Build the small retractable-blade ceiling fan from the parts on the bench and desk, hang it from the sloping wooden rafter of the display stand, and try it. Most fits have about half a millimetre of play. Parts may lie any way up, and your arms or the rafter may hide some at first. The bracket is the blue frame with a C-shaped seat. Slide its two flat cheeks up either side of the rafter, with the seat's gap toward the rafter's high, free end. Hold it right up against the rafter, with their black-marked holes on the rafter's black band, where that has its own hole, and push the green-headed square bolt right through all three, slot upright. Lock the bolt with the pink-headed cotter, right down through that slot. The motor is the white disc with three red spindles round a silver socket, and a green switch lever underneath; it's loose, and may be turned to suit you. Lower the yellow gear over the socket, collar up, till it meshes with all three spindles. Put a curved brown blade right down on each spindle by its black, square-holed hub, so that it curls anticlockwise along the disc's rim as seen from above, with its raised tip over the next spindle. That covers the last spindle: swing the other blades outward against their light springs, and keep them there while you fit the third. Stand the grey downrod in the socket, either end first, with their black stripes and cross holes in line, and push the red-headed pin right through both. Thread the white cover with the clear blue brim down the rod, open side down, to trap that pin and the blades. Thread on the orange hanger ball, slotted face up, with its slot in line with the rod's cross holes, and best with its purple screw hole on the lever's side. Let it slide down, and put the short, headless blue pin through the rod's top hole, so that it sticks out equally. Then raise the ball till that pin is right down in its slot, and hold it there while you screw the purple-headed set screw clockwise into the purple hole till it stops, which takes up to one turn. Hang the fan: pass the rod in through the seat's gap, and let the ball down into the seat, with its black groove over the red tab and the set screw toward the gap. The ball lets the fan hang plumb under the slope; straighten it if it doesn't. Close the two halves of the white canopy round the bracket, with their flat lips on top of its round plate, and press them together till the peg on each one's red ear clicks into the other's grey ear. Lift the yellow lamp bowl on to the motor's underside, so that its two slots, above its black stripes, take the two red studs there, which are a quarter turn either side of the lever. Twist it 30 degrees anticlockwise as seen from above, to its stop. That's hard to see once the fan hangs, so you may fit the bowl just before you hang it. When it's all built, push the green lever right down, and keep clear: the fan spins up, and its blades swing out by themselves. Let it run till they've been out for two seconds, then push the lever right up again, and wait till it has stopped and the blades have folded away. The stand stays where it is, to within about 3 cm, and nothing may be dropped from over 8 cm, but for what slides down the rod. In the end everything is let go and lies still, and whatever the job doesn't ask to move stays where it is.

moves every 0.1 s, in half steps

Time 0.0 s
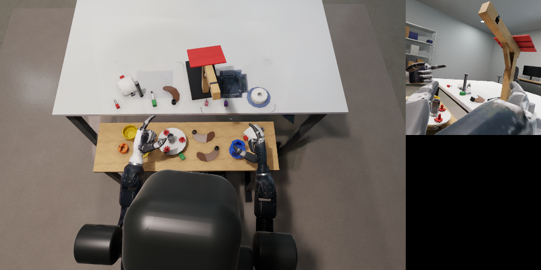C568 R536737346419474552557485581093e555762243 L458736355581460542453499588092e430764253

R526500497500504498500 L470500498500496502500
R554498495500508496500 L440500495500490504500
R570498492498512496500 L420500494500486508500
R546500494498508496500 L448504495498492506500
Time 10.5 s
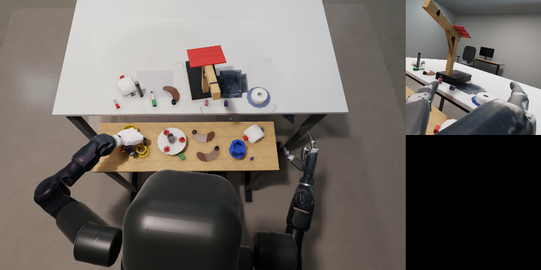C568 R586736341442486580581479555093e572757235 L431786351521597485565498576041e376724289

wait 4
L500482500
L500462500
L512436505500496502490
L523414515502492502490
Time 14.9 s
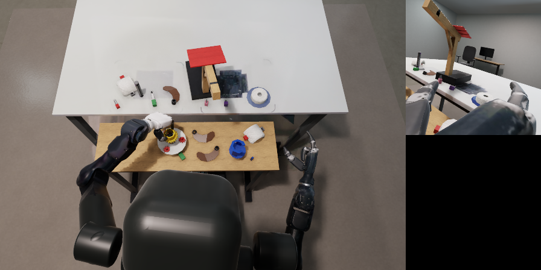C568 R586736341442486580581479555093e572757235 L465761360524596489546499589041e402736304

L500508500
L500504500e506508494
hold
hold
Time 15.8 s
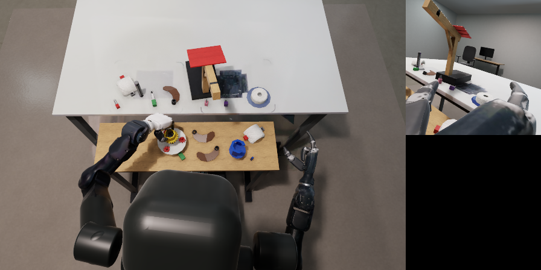C568 R586736341442486580581479555093e572757235 L465764360525596489546499589041e403739302

L500524498
L500522500
L500524500
L500516500e509514489
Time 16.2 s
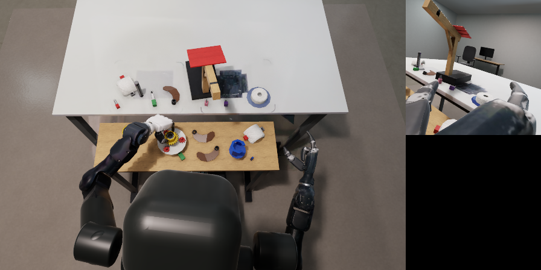C568 R586736341442486580581479555093e572757235 L465768360524596489546499589041e404740300

L500512500e511514489
L502514498
L502516498
L502516500
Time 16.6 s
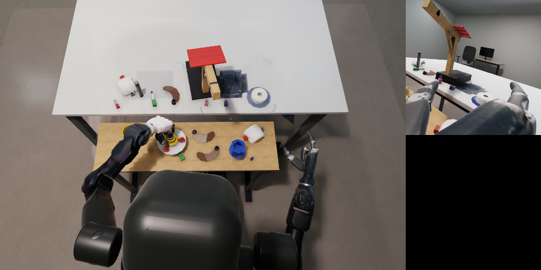C568 R586736341442486580581479555093e572757235 L465771360524596489546499589041e405742299

L502514500
L502508500
hold
hold
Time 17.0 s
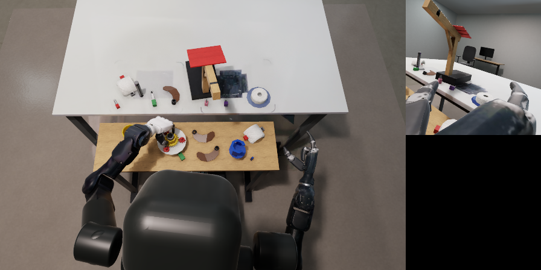C568 R586736341442486580581479555093e572757235 L465772360524596488546499589041e406743298

hold
L500504502
L500510500500496498490
L500510498500492498490
L500508498500488500490
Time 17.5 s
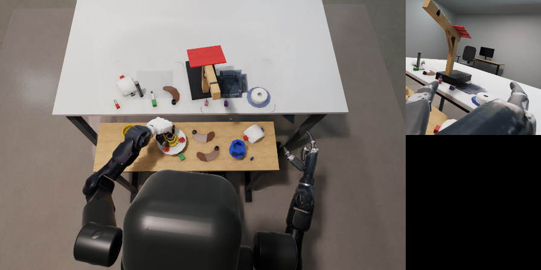C568 R586736341442486580581479555093e572757235 L465774360525596489543499590041e406744297

L502506498500486500490
L502506498500486500490e527524483
L500506498498486500490e533528480
L504506494498486496490
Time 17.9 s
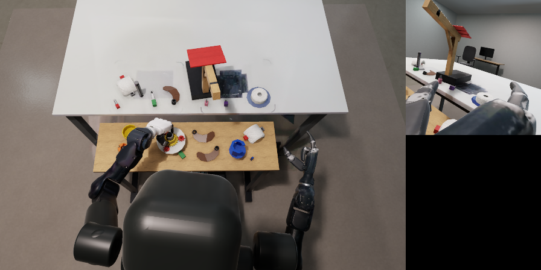C568 R586736341442486580581479555093e572757235 L464775361525597493534498594041e410747295

L508508492498486496490
L506510492498486498490
L506506492498492498490e529518484
L506504494e525514489
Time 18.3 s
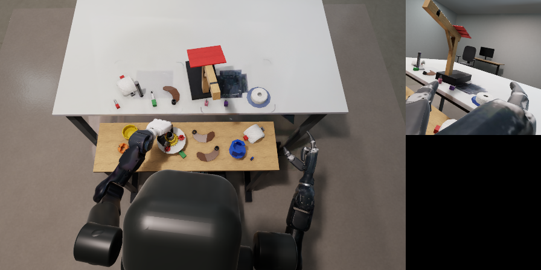C568 R586736341442486580581479555093e572757235 L464775361526596496527497596041e414750292

L506506492
L504506494
L504504494
L504504494
L502504494
L502504496
L502504496
L502504496
L502504496
L502502496
L502502496
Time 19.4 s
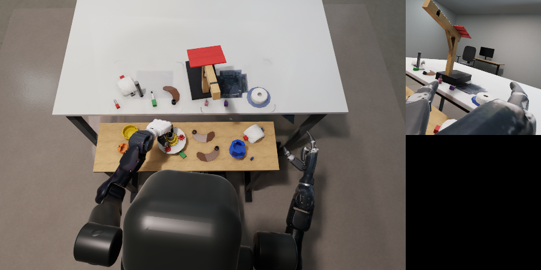C568 R586736341442486580581479555093e572757235 L464775361527596496527497596041e415751292

hold
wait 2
L498502500498500500516
L498502500498500500516
L500502498498500500514
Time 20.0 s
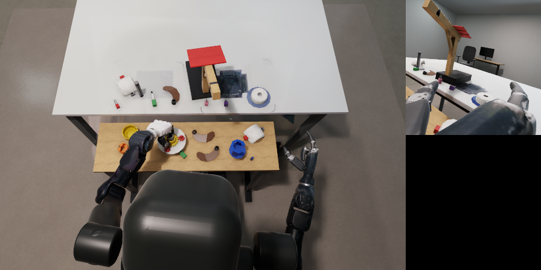C568 R586736341442486580581479555093e572757235 L465776359527596493527499596043e415751292

L498500504502500502505
L497492510
L497492510
L496492508
L498492508
L498494506
L500496504
hold
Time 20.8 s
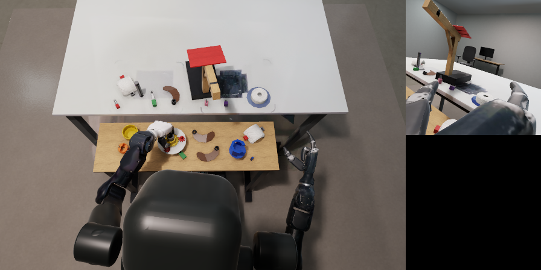C568 R586736341442486580581479555093e571757235 L465776359527596493527499596045e415751291

hold
R473504511501500490495 L496484502
R445506525501500480495 L490470503
R436502531503498480500 L488462505
R432496532507494476500 L482452507503492490500e508504496
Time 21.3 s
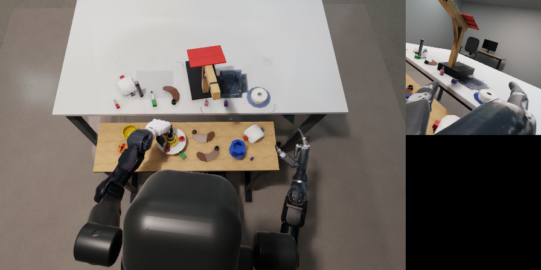C568 R577737345440495580576467556091e570758238 L463771360527596494527499596045e414750292

R432494532508494472500 L478446505507488480500e509514479
R453494525505496480500 L488462501507490482500
R453492525505496478492 L481478489507490480500
R443494529506496470492 L473476489508486472500
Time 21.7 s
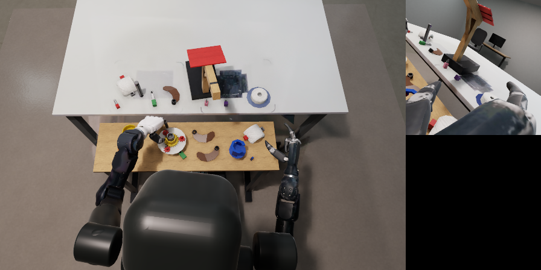C568 R567738350438506578567452557085e568759242 L459762361540591503519488597045e415752289

R434492532508494466493 L461476490512480467500
R436490531508494466500 L453482488510478467500e509530435
R437490529508494466494 L455486484508478468500e519530435
R437490527508494466500 L461488484510480465500
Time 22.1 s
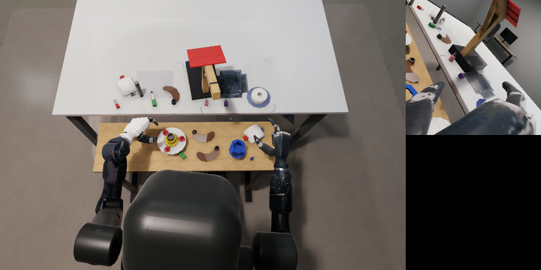C568 R555738355438519576549434557075e568759248 L451756360558579518502477597045e415757278

R439492527506494466495 L463488484510482465500
R439492527506494466500 L455492484510480467500
R439492527508494466494 L453492484510480469500
R439492525508494466500e510492538 L455494484510480467500e537518450
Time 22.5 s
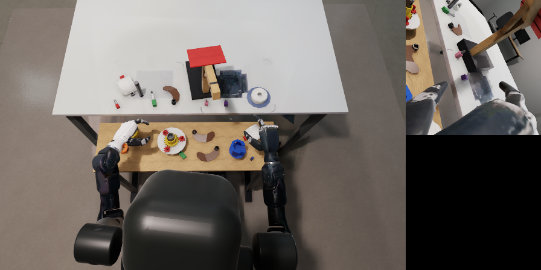C568 R543739360442533574528422556068e568758254 L442752359571562533484468594045e417760268

R441492525506494466494e510492540 L455492484510480467500e544516456
R441494525506494464500 L457492486510480465500
R443494525508496462495 L455494486510480465500
R437498523506494464500 L451494487510480465500
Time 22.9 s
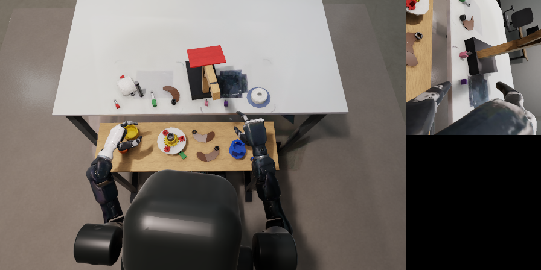C568 R531740364450545574504416554060e568757261 L434747357578540548465465587045e423762261

R437498523506494466494 L451494487510480465500
R439496525506494466495 L449494487510480467500
R437498525506494464494 L449494487510480467500
R437500525506494464500 L447494487510480467500
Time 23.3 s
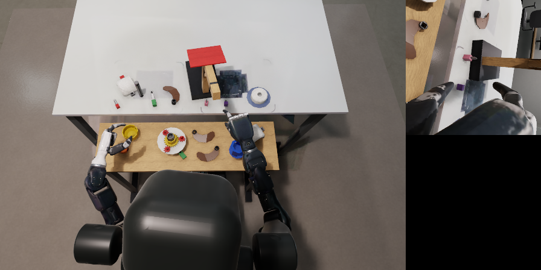C568 R520742368461555574479416551052e567756269 L424744355578518561447467578045e428763257

R435500525506494466494 L445492487510480465500
R433502526506494466500 L443488487510480465500
R433502524506494466495 L441484489512482467500
R431504524506494466500 L437480491512482467500
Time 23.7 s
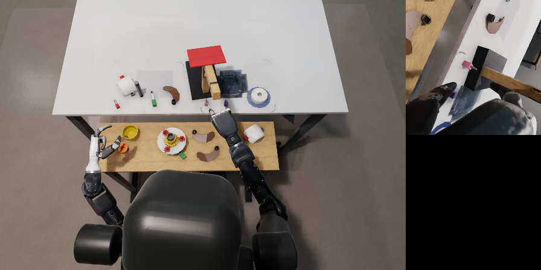C568 R509745372474561575455424547044e563754278 L412740352571494570431475568045e431764256

R437502523504494468494 L433476492510482469500
R443500521505494472500 L433472492511484473500
R453498519505496478500 L444472493509488479500
R445504517505494474500 L468486498503494488500
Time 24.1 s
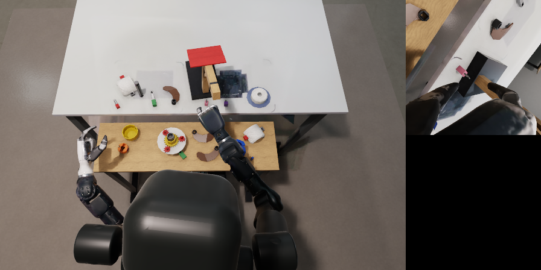C568 R500747376485564576440433544038e559751286 L401736350562479576421483560045e432764257

R435510519504494466500 L488494501
R427512522506492464500
R423508524506492466500
R425510524506492464500
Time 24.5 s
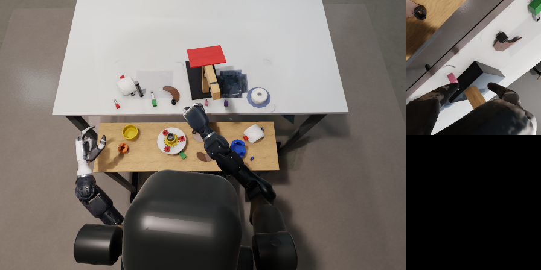C568 R488752380499564577423450540038e552747294 L400736350561479576421484559045e431764257

R423510524506492464500
R423512524506492464500
R423514524506492462500
R425516524506492462500
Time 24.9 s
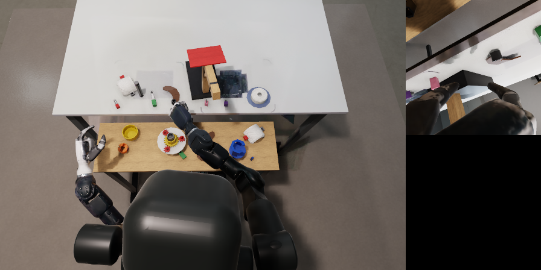C568 R477757385513560579411472535038e541741302 L400735350561478576421484559045e431764258

R429514524506494464500
R451504515503496478500
R455502514503494482500
R461510518505494478500
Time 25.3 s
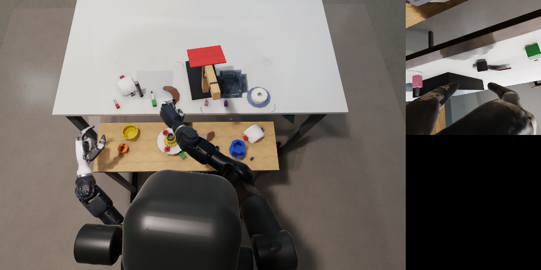C568 R469760388521555581406488533038e531736307 L400735350561478576421484559045e431764258

R463514518505494478500
R470502510503496488500
R478498509502496494500
R491502515e489478515
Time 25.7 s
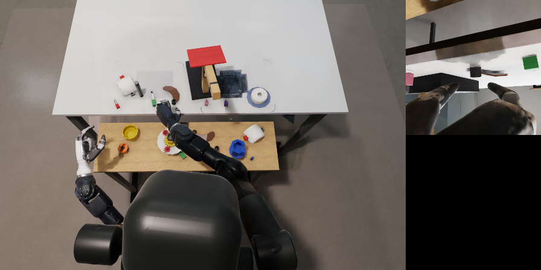C568 R465763391524553581405496531038e526732309 L400735350561478576421484559045e431764258

R495506516502498496500e489478515
R499500518504498494500
R497500516
R493502512502498498500
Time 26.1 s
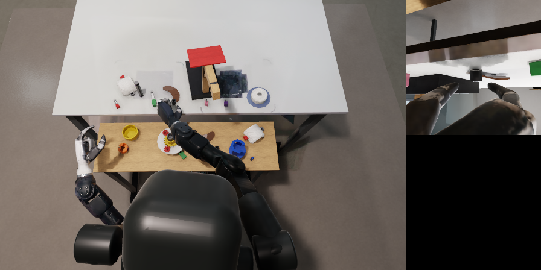C568 R467765394526551582405499531038e524729311 L400735350561478576421484559045e431764258

R493504510
R492500508502498498500
R492498502
R492494500
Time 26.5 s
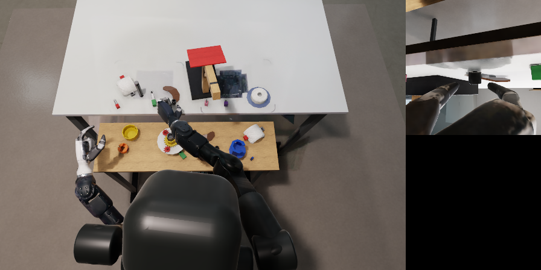C568 R466766396526551582405500531038e522728312 L400735350561478576421484559045e431764258

R494494500
R494496500
R494496500
R496496500
hold
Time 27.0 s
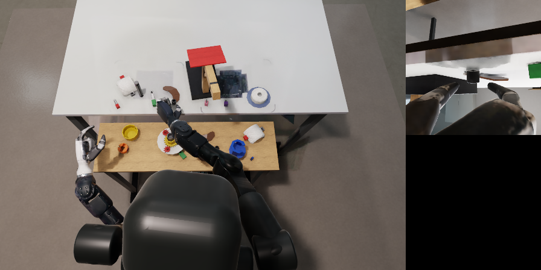C568 R466765396526550582405500530038e522728312 L400735350561478576421484559045e431764258

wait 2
R502504506
R505508514500498500500
R507508512
R505506510
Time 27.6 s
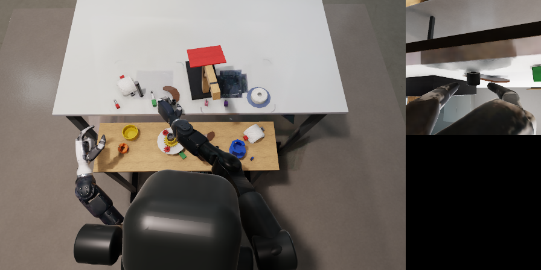C568 R466767397525550583404500529038e521727312 L400735350561478576421484559046e431764258

R503504510
R503506512
R503506512
R503506512
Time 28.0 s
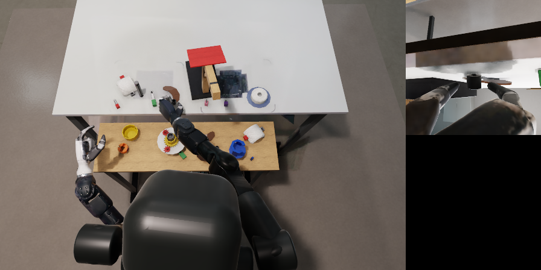C568 R467768400525550583404500529038e518725312 L400735350561478576421484559046e431764258

R501506512
R498502506
R496498500
R496498500
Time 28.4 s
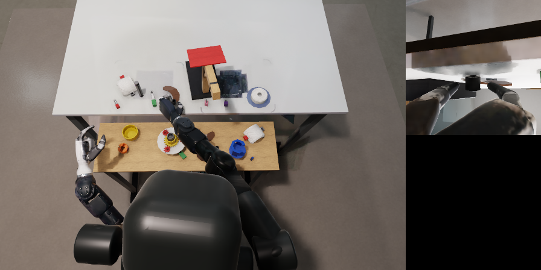C568 R467768401525550583404500529038e515723312 L400735350561478576421484559046e431764258

hold
hold
R500500498500500502465
R500500500500500502465
